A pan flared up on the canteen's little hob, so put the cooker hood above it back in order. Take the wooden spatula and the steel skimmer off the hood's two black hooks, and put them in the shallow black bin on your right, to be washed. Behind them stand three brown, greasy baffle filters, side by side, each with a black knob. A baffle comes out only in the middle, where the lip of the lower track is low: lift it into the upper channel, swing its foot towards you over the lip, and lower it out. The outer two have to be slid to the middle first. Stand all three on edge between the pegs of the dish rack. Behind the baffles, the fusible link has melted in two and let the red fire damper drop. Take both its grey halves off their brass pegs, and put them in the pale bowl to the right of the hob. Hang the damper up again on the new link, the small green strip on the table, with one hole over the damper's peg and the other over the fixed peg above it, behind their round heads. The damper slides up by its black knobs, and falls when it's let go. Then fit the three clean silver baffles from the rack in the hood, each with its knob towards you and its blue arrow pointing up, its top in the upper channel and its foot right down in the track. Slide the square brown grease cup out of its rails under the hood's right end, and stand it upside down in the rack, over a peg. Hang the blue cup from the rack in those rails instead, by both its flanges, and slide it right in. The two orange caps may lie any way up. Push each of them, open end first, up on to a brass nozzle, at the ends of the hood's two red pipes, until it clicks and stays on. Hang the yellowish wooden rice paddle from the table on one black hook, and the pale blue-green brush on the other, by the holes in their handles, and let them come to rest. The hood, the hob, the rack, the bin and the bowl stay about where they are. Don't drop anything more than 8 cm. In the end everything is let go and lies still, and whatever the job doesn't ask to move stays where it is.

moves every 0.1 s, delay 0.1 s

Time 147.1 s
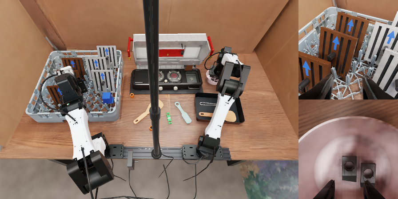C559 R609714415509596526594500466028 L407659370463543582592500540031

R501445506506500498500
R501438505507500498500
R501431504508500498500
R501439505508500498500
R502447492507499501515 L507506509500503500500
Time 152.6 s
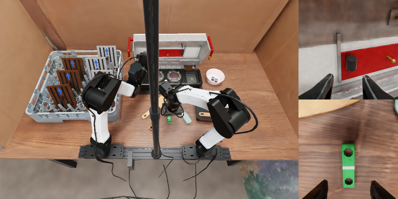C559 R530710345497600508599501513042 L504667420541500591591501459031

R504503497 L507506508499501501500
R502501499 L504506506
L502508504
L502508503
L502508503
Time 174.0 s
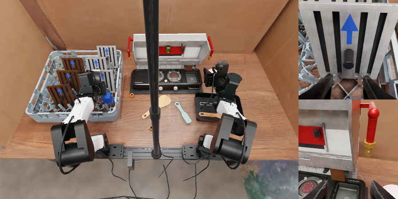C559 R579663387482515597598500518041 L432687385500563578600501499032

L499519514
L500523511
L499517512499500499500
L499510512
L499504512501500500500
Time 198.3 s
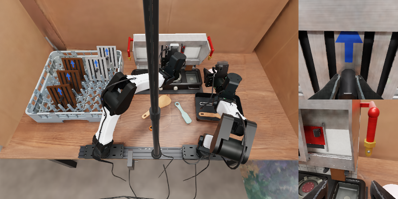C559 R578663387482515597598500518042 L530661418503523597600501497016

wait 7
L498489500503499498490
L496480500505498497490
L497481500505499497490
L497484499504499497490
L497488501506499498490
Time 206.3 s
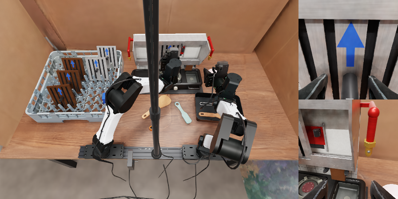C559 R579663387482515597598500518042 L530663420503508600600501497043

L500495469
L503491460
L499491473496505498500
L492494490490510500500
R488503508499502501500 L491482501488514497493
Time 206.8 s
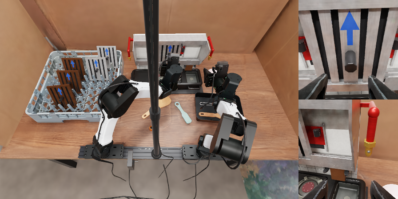C559 R579663387482515597598500518042 L528663409506514599600506493043

R475506516498503501500 L494469505488516492493
R480506514498504501500 L503472503493513490500
R481510510498506501500 L507467498495512489500
R477510507499507501500 L503466492493512491500
R468517505497507501500 L497462490491511491500
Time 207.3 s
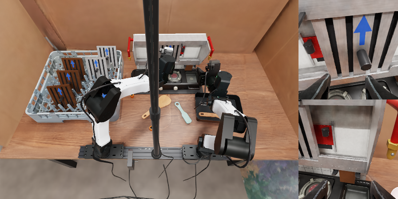C559 R569664391482516597598501518042 L523660408518533593598506479037

R468516506497509501500 L493451488494509489500
R470508508500510501500 L492448484495507489500
R471499511502511501500 L490451481495507491500
R483499509502510501500 L495461489498505491500
R482497510502510501500 L493462489499503492500
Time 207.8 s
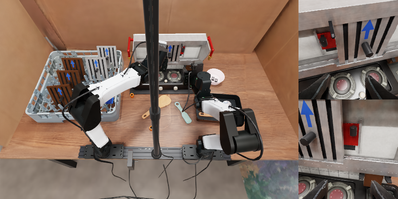C559 R553667393484517597599500516042 L516651400526545585596501471037

R476494511503510501500 L489466485498502495500
R466495511503509501500 L484462481498502495500
R479495509503508501500 L490462489501501493500
R481495508503509501500 L487461490502500494500
R477495508503509501500 L483467487501500497500
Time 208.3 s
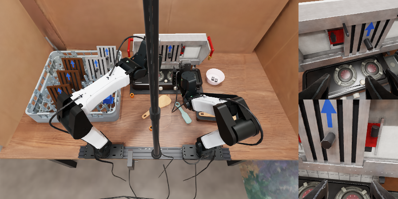C559 R540669396490516598599499510042 L509642393529550582595497468037

R466496508503508501500 L477467483501500499500
R479496507503507502500 L485467490503500497500
R489495512502507502500 L482467492504498498500
R494494517502506502500 L477472491503497500500
R489494520502504502500 L469473489503496502500
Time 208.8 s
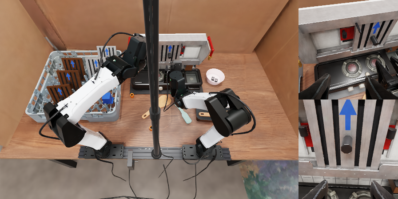C559 R531669399497514599600498503042 L498634386527552581595497470037

R490497515501503501500 L476471493505496500500
R494499517 L473477496505496502500
R497499521501501500500 L467487498503494505500
R500501526500500499500 L459494497502493508500
R500499528 L458500503501493508500
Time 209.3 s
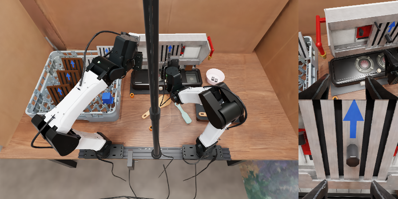C559 R529669406500514599600499500042 L485629382521552583597500476037

R499497529 L457508510500493508500
R496498526 L463515514499495508500
R496501518 L471522518497497507500
R497502510 L476524520496499506500
R497502506 L477527522496499506500
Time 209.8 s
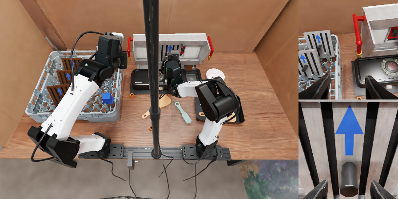C559 R530669414501513599600499499042 L466631385506552585599508488037

R498501506 L486523519496500505500
R498501506 L485527519495501504500
R498501506 L481530522495501503500
R499502504 L475535524494500502500
R500501502 L485530519494501502500
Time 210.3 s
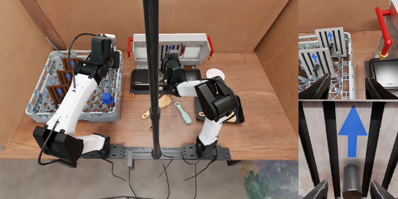C559 R529669415500513599600499500042 L456638392499553585599511494037

R491500500 L486530517494502501500
R481499498 L482531518495502500500
R474499496500501501500 L475536520494501500500
R478500494 L485531516494502500500
R479500494 L486531514494503499500
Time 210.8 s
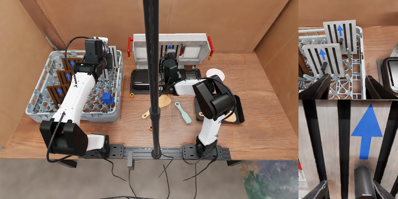C559 R525669416499514599600497501042 L445647397496557582599511497037

R478500495 L482532514496503499500
R473500495 L474538514495502498500
R478500495 L484533511494503498500
R479501495 L485532510495503498500
R477501495 L482532510497503497500
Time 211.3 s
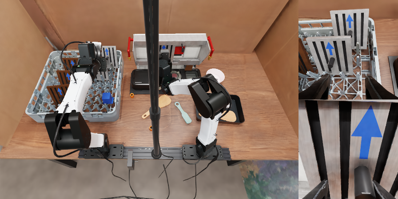C559 R518669416500514599600497500042 L436657401495559580600510499037

R472501494 L474539509496502496500
R477500494 L484534507495503497500
R479500494 L486533506496504496500
R477501494 L483534506497504495500
R472500494 L475541504496502494500
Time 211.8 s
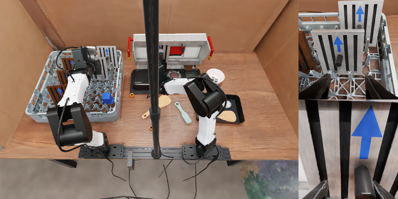C559 R511669416500514599600497500042 L427665403496560580600507500037

R477501493 L486535503496503496500
R475500493 L490535507497504496500
R470501493 L489537512498504496500
R473501493 L490536509497503496500
R469501492 L500537513496504497500
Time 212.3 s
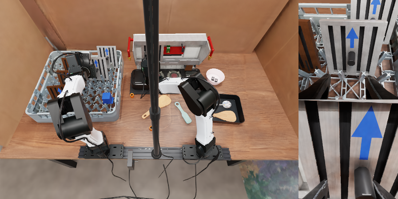C559 R501669416500514599600497500042 L417677405498561579600502501037

R468501493501501502500 L507532522499504498500
R473500493 L507526519499503499500
R483501492 L508522510497503498500
R484501491500497502500 L506513505498502499500
R476501488500493503500 L504511504
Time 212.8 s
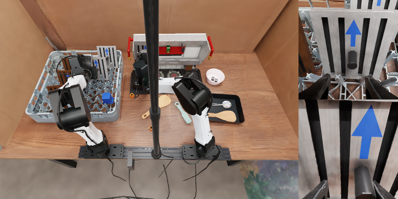C559 R494669416501513599600496499042 L417684410499562579600501500037

R476501488500493503500 L504511504
R478501489500493503500 L504511504
R485499490500495503500 L504510503
R490498491500496502500 L503506502
R494496492501496502500 L501502501
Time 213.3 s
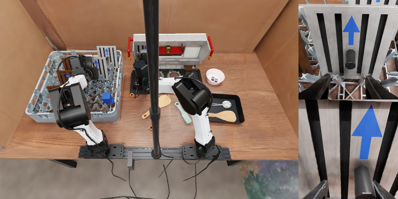C559 R494669416501513599600496499042 L418686410500563578600501499037

R497496493501497502500
R500495493501498502500
R503495493501498502500
R505494494
R506493493501499502500
R508491494
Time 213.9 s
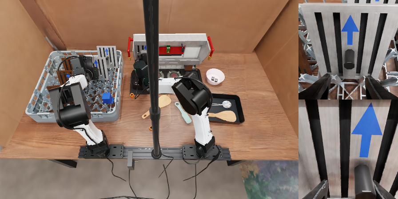C559 R494669416500513599600497500042 L418686411501563578600500499037

R508490494
R508488494
R507488494
R506488494
R506488494
R506488494
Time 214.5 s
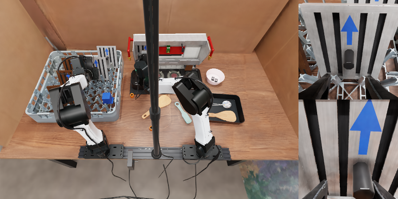C559 R494670416500513599600497501042 L418686411501563578600500498037

R505490496
R503494498
R502500499
R501502499
hold
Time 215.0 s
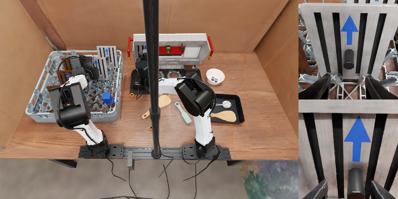C559 R495667414499512599600498501042 L418686411501563578600500498037

hold
hold
R498500485
R496500470500501501500
R497498472
R505496472501500502500
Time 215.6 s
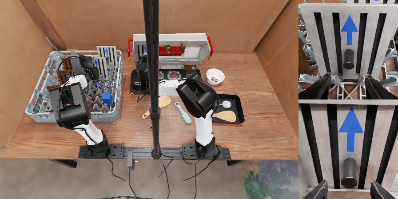C559 R497668412500513599600498501042 L418686411501563578600500498037

R521498474500499502500
R523500479
R525498488499498500500
R530499496499497499500
R538501500498497498500
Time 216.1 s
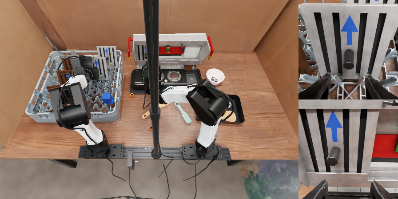C559 R505666401498512599600499502042 L418686411501563578600500498037

R525501501499496498500
R523500499499495498500
R525503497498494498500
R534502497498494498500
R521501498499494498500
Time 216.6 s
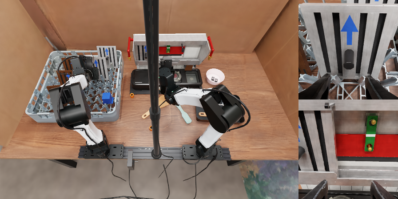C559 R519665400498514599600500503042 L418686411501563578600500498037

R519504497498493498500
R522507496497493497500
R532506496497493497500
R519505497498494498500
R517507497498493498500 L501500507501500499500
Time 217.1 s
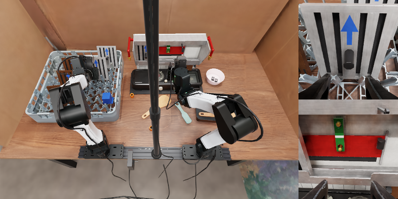C559 R536663398496514599600501504042 L418686411501563578600500498037

R522509497497492497500 L501500513502501499500
R533506497497493497500 L502500517503502498500
R518504497498493498500 L502494515504502499500
R515505497497492498500 L502491516504502499500
R521509498496492498500 L502493517504501499500
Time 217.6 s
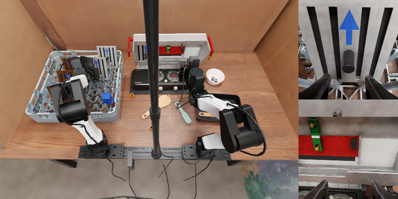C559 R549662396494514599600501506042 L418690413502563578600499497037

R532507498497493498500 L502497518504501499500
R517506498497493498500 L502496514503501499500
R514508497497492498500 L500495513502500499500
R520507495497492498500 L498493515503499500500
R529507495497493499500 L498494516503498501500
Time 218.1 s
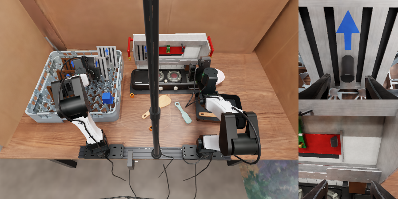C559 R561662395490515598600501509042 L419693416504563578600499496037

R517506495498492499500 L498494514502498501500
R508507493498491499500 L498496511
R506507491498492499500 L497496510502498500500
R508506490499494499500 L498497509
R506507491498494499500 L498498508501498500500
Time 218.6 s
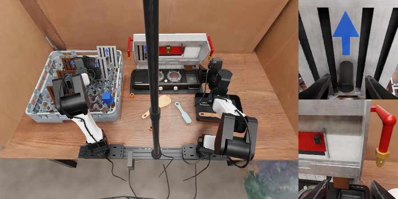C559 R574662392488515598599501512042 L419695419504563578600499495037

R504508493498495499500 L498496508
R502507495498495499500 L498495507
R502508496498496500500 L498494507501497500500
R503507496498496500500 L498495507
R503507496498496500500 L498496507
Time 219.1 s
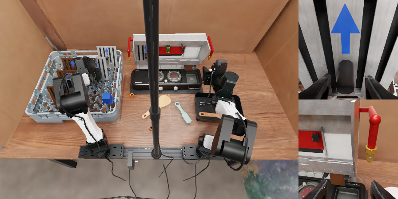C559 R577661389486514598599501514042 L419697419505563577600498495037

R503506496498496499500 L498496507
R500507498498497499500 L498494507
R498508499498497500500 L497493507502498501500
R497508500498498500500 L497493507
R498508500 L497493506
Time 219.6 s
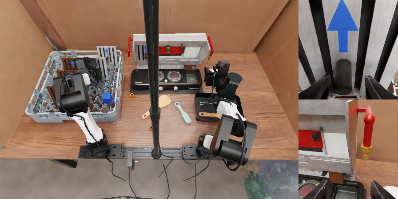C559 R579661387484514598599501516042 L420698419505564577600498495037

R498507501 L497492506501497500500
R498506501 L497492506501497501500
R498505501 L497492506
R498505501 L498496503
R499505501
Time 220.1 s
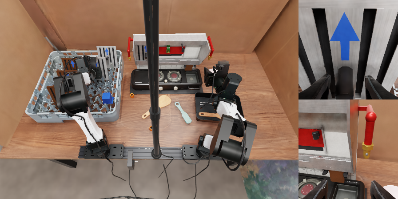C559 R579662387484514598599500517042 L419696421503562578600499496037

R499505501
R499504501
R499502501
hold
hold
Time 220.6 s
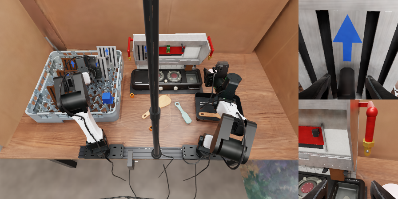C559 R579663387483515597599501517042 L419696421503563578600499498037

hold
hold
L500500500500500500464
L501500500500500500464
L501501500500501499485
L501500500500501500484
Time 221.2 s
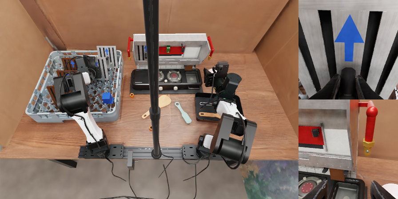C559 R579663387483515597599501517042 L419696421502563578600499498016

L501500500500501500484
L500484504502501500490
L500467507505501500490
L501461507504500500490
L501457507503500500490
L500443509505500501490
L499430511507500502490
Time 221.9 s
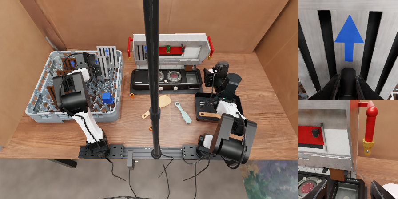C559 R579663387483515597599501517042 L419693422503567574600497498016

L501418511510501501490
L500429510511500502490
L503427509512501500490
L512444492510500496490
L521453479511499493490
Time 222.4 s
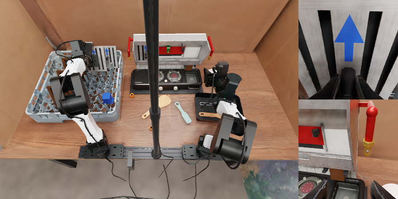C559 R579663387483515597599501517042 L419677424504567574600496498016

L528459468511499490490
L523473473508500491490
L524484474506499492490
L528491471506499492490
L533491466506498492490
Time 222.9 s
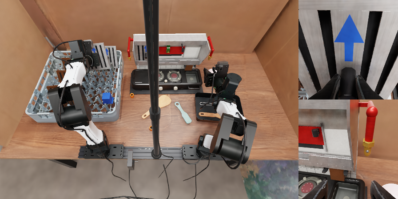C559 R579663387483515597599501517042 L426667417507561579599489500016

L533488467508498493490
L533490469509498494490
L533496469507498495490
L521498477505497496490
L519500479505497497490
